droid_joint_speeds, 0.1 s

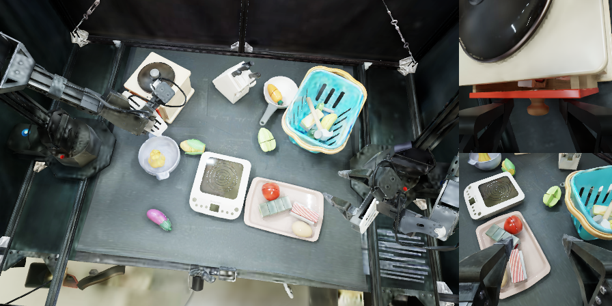R joints 74 -23 50 -55 91 124, -92 -258 192, 49 71 -50, 82 -57 -1, 60. L joints 1 -6 50 41 67 -80, 127 286 62, 60 24 -76, -39 -75 -54, 49. Camera -299 -10 877, 36 2 -93, 9 -100 2

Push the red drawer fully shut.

[0.00, 0.00, 0.00, 0.00, 0.00, 0.00, 0.00, 0.08, 0.05, -0.03, 0.04, -0.05, 0.03, 0.20]
